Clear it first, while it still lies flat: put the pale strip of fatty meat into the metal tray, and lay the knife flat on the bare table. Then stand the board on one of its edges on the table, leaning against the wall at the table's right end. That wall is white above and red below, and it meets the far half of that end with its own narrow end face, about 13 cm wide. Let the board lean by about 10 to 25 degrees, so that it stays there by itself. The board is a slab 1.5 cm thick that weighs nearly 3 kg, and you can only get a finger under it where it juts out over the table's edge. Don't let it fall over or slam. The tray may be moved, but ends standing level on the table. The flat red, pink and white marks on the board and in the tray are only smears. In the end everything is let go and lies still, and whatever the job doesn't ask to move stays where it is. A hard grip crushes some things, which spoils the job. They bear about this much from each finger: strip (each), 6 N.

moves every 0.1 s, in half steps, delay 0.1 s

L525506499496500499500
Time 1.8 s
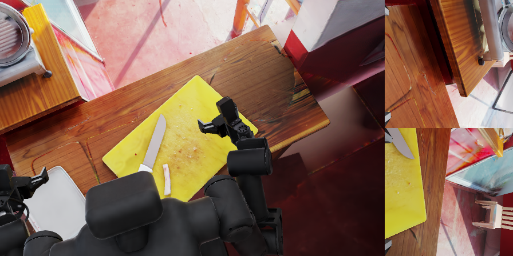C571 R513785366452556567581500558107e548779255 L361790318496560580600500505107e394777204

L547514498494500499500
L567516500495502497491
L572522499491502496491
L576520500490502498493
L575516502492502498491
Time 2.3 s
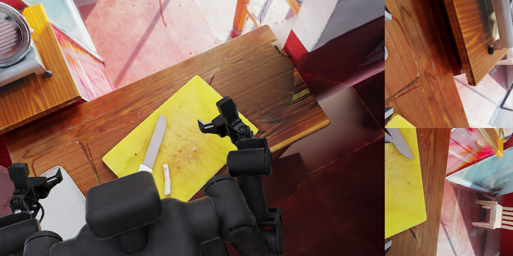C571 R513785366452556567581500558107e548779255 L374794317497565576600499505099e398778205

L577516502493502496493e513506507
L575518502493502496495e512506509
L545510501
L549510500497502497493
L560516498492500498494
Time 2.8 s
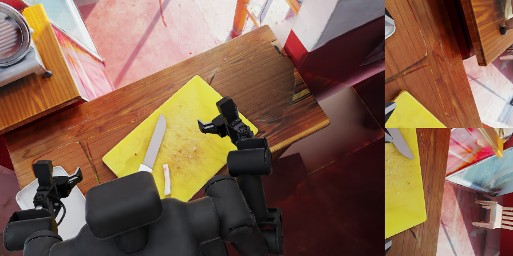C571 R513785366452556567581500558107e548779255 L389798317498570572600498504091e402780207

L578518500491502496495
L550508505
L551508503497502497493
L559516500492500498493
L578522498489502496495e490506516
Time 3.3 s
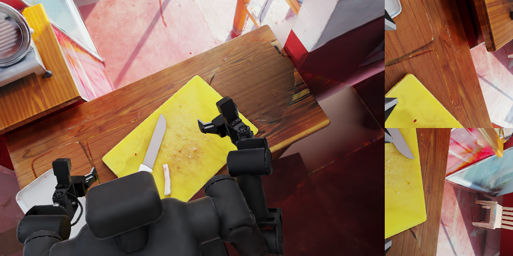C571 R513785366452556567581500558107e548779255 L403802317499573568600497505082e407782210

L546514497491502496500e473506519
L539514500492500500494
L551518501492498500494
L578520500491502496495
L549514500495502497500
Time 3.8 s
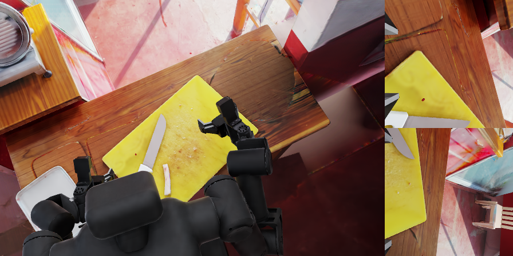C571 R513785366452556567581500558107e548779255 L418806316500578562600496505074e408784214

L549514500495502497493
L558518498492500498493
L578520498491502496495e533506517
L549512500495502497500e505504513
L549514500495502497494
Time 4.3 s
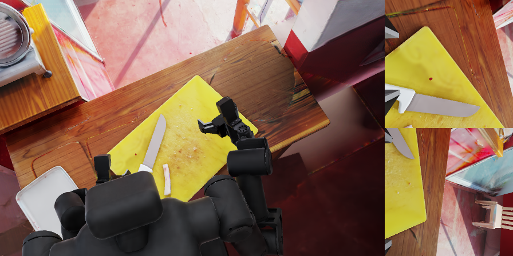C571 R513785366452556567581500558107e548779255 L434810316503582557600493504066e415785218

L557518500492500500494
L578518498491502496495
L551512501495502497500e497504514
L547514500495502497493e487504514
L555524500492502500494
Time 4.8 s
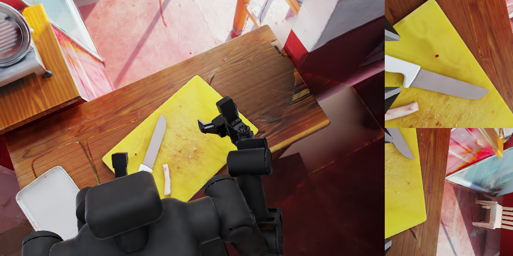C571 R513785366452556567581500558107e548779255 L446815315504586552600493505058e420786221

L574522497490502498500
L549512498e499504516
L545518499495502497494e488504516
L551530501494502501494
L560530498492502498495
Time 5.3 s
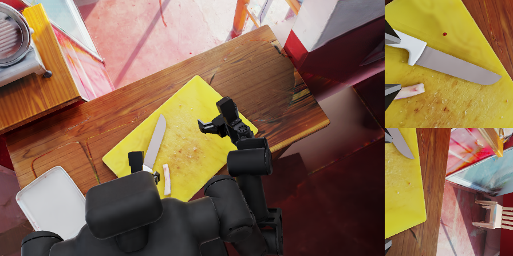C571 R513785366452556567581500558107e548779255 L459819315505588547600492505051e421786225

L547518498495502497500
L533518499496500499495e483506521
L529518500496500499500e479506522
L523520499
L520516500498502502500
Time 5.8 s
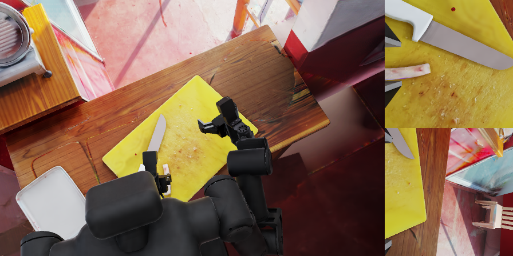C571 R513785366452556567581500558107e548779255 L469825315507590542599490505045e421787229

L516512499
L514508501498500500500e486504517
L512506501e479504520
L508510502
L510508500498500500500
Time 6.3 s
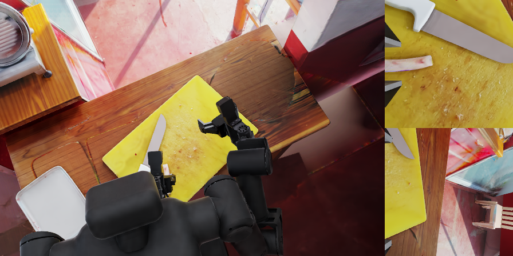C571 R513785366452556567581500558107e548779255 L472827315507591541599490505045e419787232

L508508500
L508504502e484502517
L506502501e482502517
hold
hold
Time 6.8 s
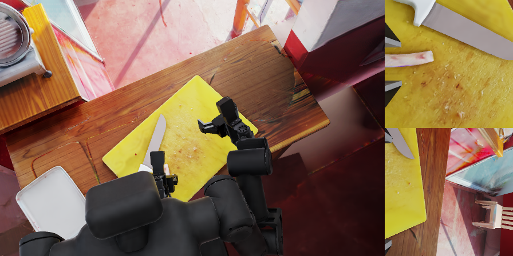C571 R513785366452556567581500558107e548779255 L474829315507591540599490505045e417788234

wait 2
L498506500
L498510502
L500512502
L500508502e481502514
L500508500498500500494e478502516
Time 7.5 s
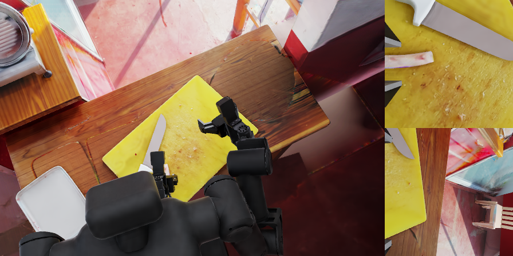C571 R513785366452556567581500558107e548779255 L474830315507591540599490505045e416788234

L497512503500500502494
L500512502
L500508500
L500508500
L500510502e479500512
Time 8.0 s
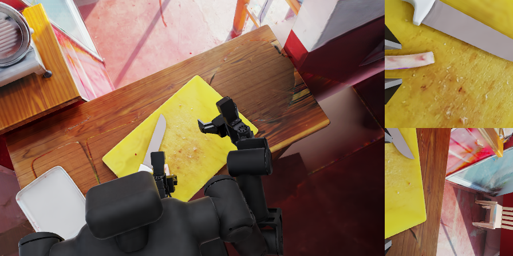C571 R513785366452556567581500558107e548779255 L474833315507592540599490505039e413788236

L500510500e476500515
L498510502
L502510500
L502510500
L500512500
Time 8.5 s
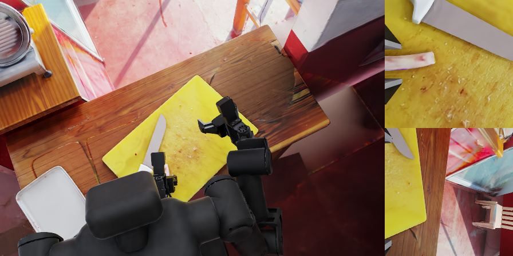C571 R513785366452556567581500558107e548779255 L474835315507592540599490506039e410788238

L500512500e484500509
L500510500e481500512
L500510500
L500500500
L500500500
